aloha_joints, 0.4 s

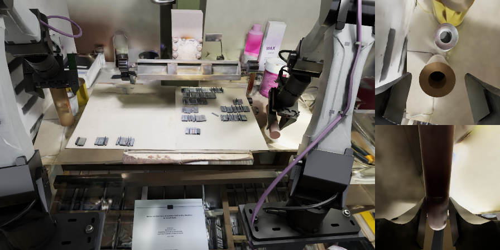R joints -20 124 70 -19 -9 -3, 379 -342 38, 31 5 -95, -24 -96 -14, 32. L joints 11 114 64 1 1 1, 460 319 120, 66 11 -74, 18 -98 1, 84. Camera -252 25 544, 78 -11 -61, -10 -99 5
[0.191, 1.982, 1.124, 0.021, 0.015, 0.010, 0.96, -0.350, 2.172, 1.216, -0.328, -0.158, -0.058, 0.37]

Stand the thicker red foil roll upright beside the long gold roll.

[0.202, 1.757, 1.158, -0.321, 0.071, -0.043, 0.96, -0.337, 1.829, 1.255, -0.628, -0.177, -0.239, 0.00]
